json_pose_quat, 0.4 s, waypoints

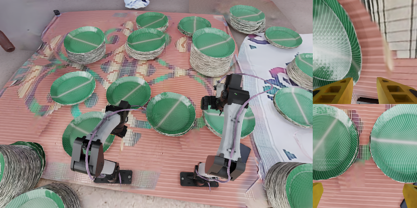R 285 -279 299, 46 1 -89, -3 -100 -2, 94. L 206 231 101, 0 27 -96, -21 -94 -26, 27. Camera -185 -5 982, 57 2 -82, 3 -100 0
{"right": {"position": [0.285, -0.279, 0.299], "rotation": [0.008, -0.972, 0.015, -0.235], "gripper": 0.094}, "left": {"position": [0.206, 0.231, 0.101], "rotation": [0.134, -0.985, 0.104, 0.012], "gripper": 0.027}}

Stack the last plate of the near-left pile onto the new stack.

{"left": {"position": [0.209, 0.257, 0.037], "rotation": [0.139, -0.986, 0.093, -0.006], "gripper": 0.028}}
